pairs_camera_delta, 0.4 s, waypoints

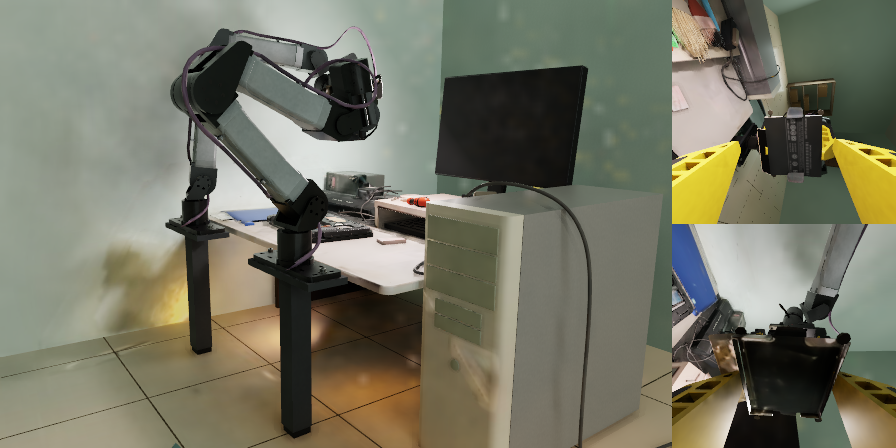R 22 -255 1196, -17 -30 94, -4 -95 -31, 83. L 49 -277 1266, 42 41 -81, 0 -89 -45, 94. Camera 278, 0 -98 -19

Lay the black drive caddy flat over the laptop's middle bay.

R: position x=-8 y=-8 z=-4 rotation rx=+2.1 ry=-1.2 rz=-2.2 grip=-23 | L: position x=-5 y=-12 z=-7 rotation rx=-2.4 ry=+1.5 rz=-1.1 grip=+1
